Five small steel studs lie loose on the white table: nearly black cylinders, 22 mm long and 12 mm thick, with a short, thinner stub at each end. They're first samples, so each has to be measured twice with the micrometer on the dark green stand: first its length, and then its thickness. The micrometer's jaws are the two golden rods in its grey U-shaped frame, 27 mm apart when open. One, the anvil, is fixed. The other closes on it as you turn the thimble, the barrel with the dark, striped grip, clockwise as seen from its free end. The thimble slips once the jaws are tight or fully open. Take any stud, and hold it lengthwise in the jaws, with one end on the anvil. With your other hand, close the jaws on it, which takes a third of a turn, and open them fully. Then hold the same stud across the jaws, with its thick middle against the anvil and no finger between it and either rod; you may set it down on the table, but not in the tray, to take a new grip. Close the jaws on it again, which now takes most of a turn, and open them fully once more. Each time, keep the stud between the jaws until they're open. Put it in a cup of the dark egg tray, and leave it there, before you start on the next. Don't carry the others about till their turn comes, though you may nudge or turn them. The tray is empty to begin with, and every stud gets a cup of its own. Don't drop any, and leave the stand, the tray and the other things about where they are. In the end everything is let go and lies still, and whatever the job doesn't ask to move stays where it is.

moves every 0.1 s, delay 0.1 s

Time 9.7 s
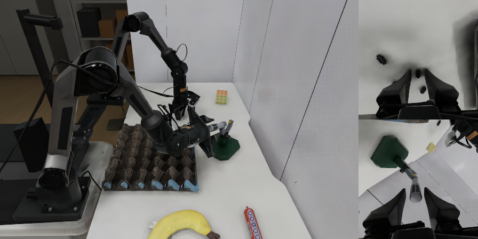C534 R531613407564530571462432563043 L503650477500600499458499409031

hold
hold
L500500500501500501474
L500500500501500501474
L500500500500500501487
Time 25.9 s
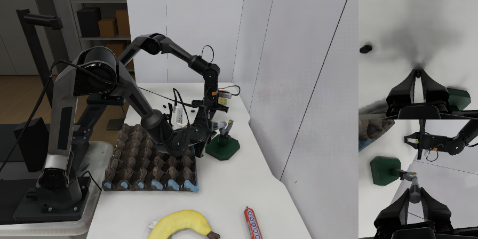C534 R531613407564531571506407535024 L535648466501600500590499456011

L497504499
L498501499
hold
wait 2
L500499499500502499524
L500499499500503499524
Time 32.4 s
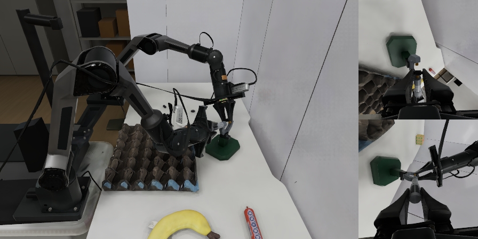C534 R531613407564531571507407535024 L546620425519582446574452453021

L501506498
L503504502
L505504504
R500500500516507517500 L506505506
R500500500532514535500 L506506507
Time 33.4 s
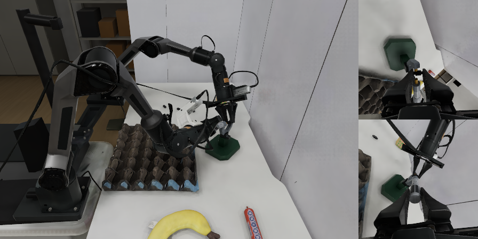C534 R530613407563532571566430472024 L548622425520582446574452454021

R501499500551523556500 L499502502
R501499500551523556500 L500502502
R501498500551524556500
R501498500550524555500
R502499499550524555500
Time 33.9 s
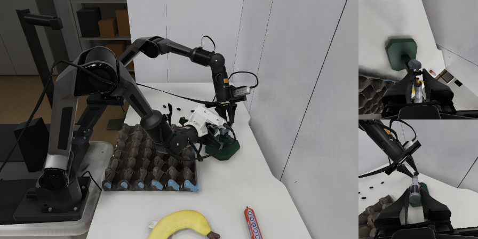C534 R530613407563532571567524430024 L548623425519582447574452453021

R502499499550524555500
R502499499550524556500
R502499498550524556500
R503499498549524556500
R503500498533517538500
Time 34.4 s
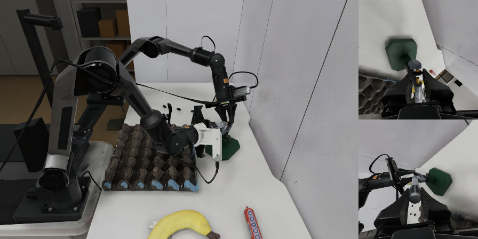C534 R530613408563531572497593463024 L548623425519582447574453453021

R503500498517510520500
R503500498505504506500
R503501498501502502500
R503501498
R503501498
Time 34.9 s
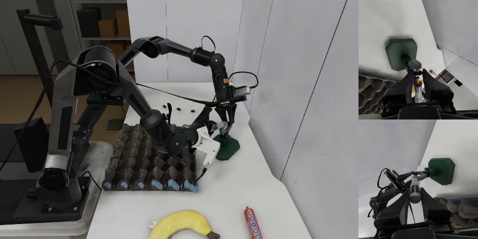C534 R530613408563530572471595485024 L548623425519582447574453453021

R503500498
R502500498
R502501498
R502501498
R502500498
R502500499
hold
R501500499500501500519
R501500499500501500519
R501500500485494483511
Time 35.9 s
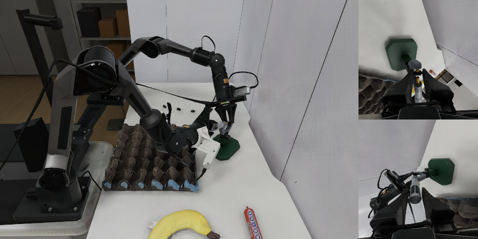C534 R530613407564531571470594486036 L548623425519582446574453453021

R499500501470486467500
R499500501459481454500
R499500501455479449500
R499500502454478448500
R498500502454478448500
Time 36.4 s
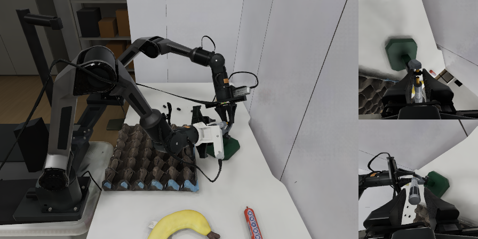C534 R531613407564531570521581445042 L548623425519582446574453453021

R498500502455478448500
R498500503455478448500
R498500503455478449500
R498500503455478449500
R498500503455478449500
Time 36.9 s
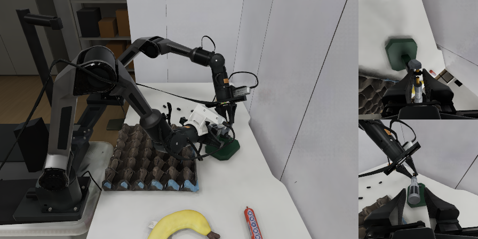C534 R531613407564532570573501432042 L548623425519582446574453453021

R498500503455477448500
R498500503454477448500
R498500502454477448500
R498501502455477449500
R498501502455478449500
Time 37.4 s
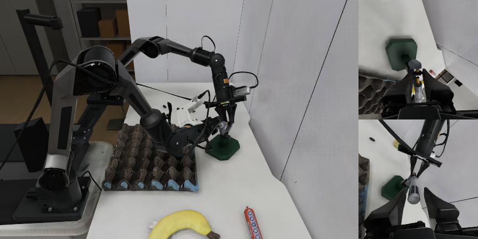C534 R531613407565531570558420482042 L548623425519582446574453453021

R498501502470484465500
R498501502484491482500
R498501502495496494500
R498501502
R498501502
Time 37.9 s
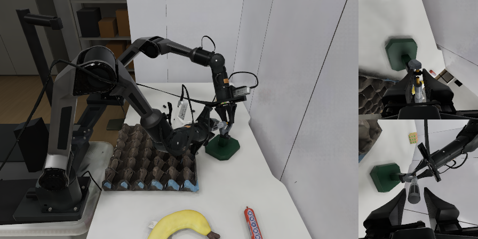C534 R531612407564531570525405519042 L548623425519582447574453453021

R498501502
R498501502
R498501501
hold
hold
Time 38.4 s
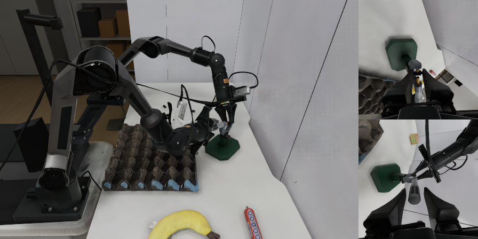C534 R530613408564531571524405520042 L548623425519582447574453453021

hold
hold
hold
R500502500
hold
hold
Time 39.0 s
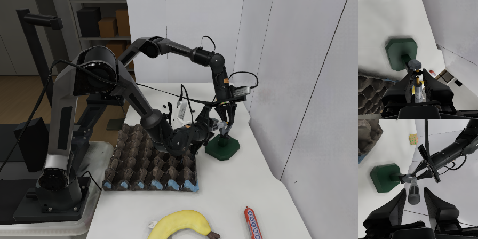C534 R530612408564531571524405520042 L548623425519582447574453453021

hold
hold
R500500500500500500476
R500500500500500500476
R500500500515507517488
R500499500530513533494
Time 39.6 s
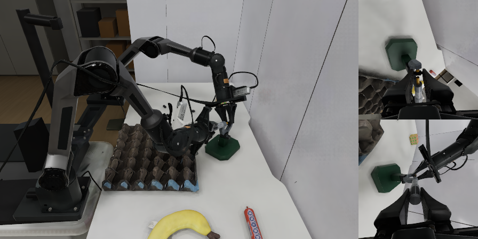C534 R530613408563531571526405519024 L548623425519582446574453453021

R500499500541518546494
R500499500545520550494
R500499500546521552504
R499499500546521552500
R499499500546521552500
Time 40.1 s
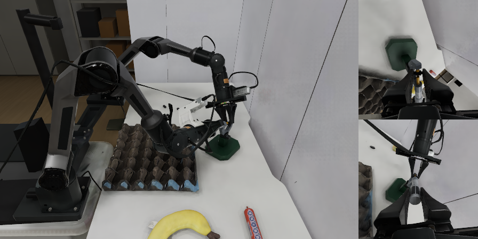C534 R530613408563531571572442461024 L548623425519582446574453453021

R499500500546521552500
R499500500546521552500
R499500500546521552500
R499500500546521552500
R499500500546522552500
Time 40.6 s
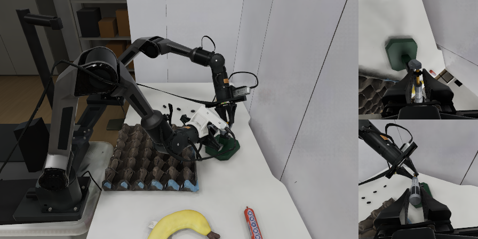C534 R531613407563531571563533430024 L548623425519582446574453453021

R499500500546522552500
R499500500546522552500
R499500500546521553500
R499500500546521553500
R499499500531515536500
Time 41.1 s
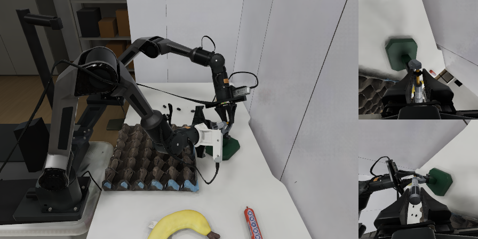C534 R531613407563530571495593465024 L548623425519582446574453453021

R499499500516508519500
R499499500504503506500
hold
hold
hold
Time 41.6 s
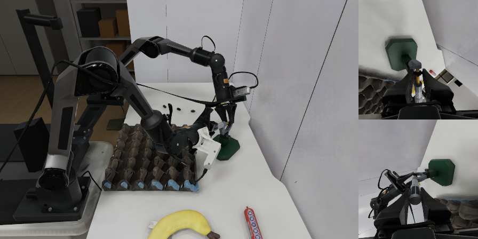C534 R531613407563530571471595486024 L548623425519582446574453453021

R499499500483493482500
R500500500467486463500
R500500500454480449500
R499500500450478443500
R499500500449477442500
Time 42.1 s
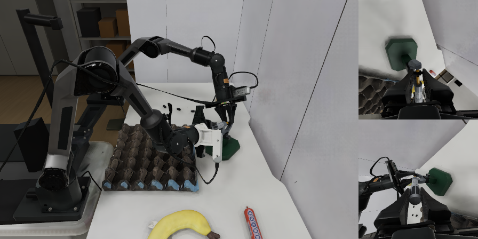C534 R531613407564531571510587453024 L548623425519582446574453453021

R499500500449477442500
R500500499449477442500
R500500499449477442500
R499500500449477442500
R499500500449477442500
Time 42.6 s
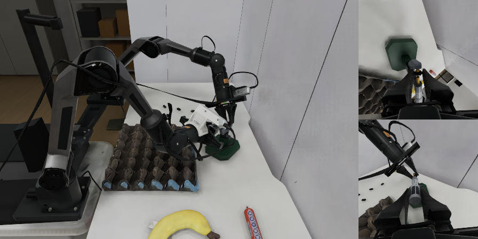C534 R531613407564531571573505432024 L548623425519582446574453453021

R499500500449476442500
R500500500449476442500
R500500500449476442500
R500500500448476442500
R500499500448476441500
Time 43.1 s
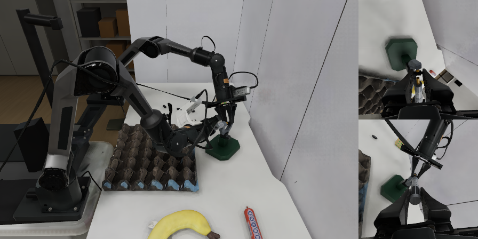C534 R530613408564531570554417487024 L548623425519582446574453453021

R500499500448476441500
R500499500448476442500
R500499500449476442500
R500499500465484460500
R500499500481491479500
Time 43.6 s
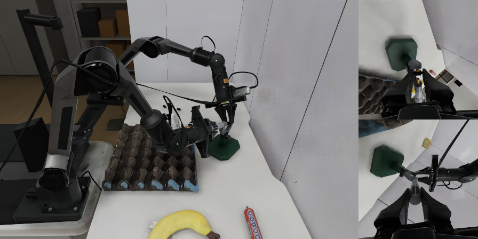C534 R530613408564531570476421556024 L548623425519582446574453453021

R500499501493496493500
R500499500498498497500
hold
hold
hold
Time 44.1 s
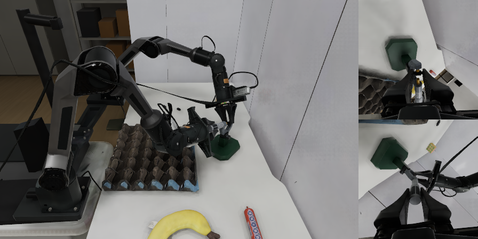C534 R530613408564531570464431563024 L548623425519582446574453453021

R500499501500499499519
R500499501500499500519
R500498500516507518511
R501498499533516537500
R502498499546522551500
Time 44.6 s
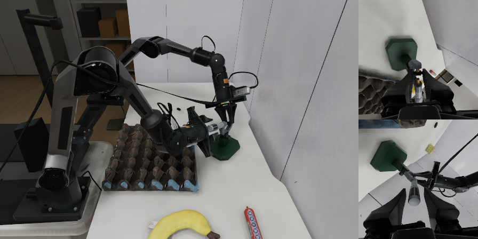C534 R529613408563531572471424558042 L548623425519582446574453453021

R502499499550524557500
R502500498552524558500
R502500498552525558500
R502500499552525558500
R502500499552525558500
